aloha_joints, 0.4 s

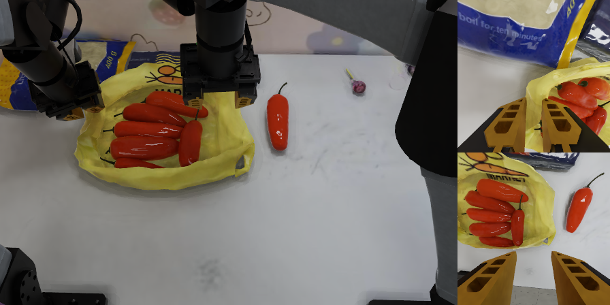R joints 48 120 112 -77 2 43, 290 31 139, 8 5 -100, 9 -100 -4, 46. L joints -1 95 59 -41 3 -22, 332 265 62, 24 -5 -97, 34 -93 14, 17. Camera -81 5 570, 54 2 -84, 2 -100 -1
[-0.023, 1.655, 1.031, -0.707, 0.049, -0.392, 0.18, 0.832, 2.099, 1.959, -1.340, 0.029, 0.744, 0.49]

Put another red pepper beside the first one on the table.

[-0.023, 1.655, 1.031, -0.707, 0.049, -0.392, 0.09, 0.953, 2.258, 1.964, -1.252, 0.041, 0.825, 0.49]
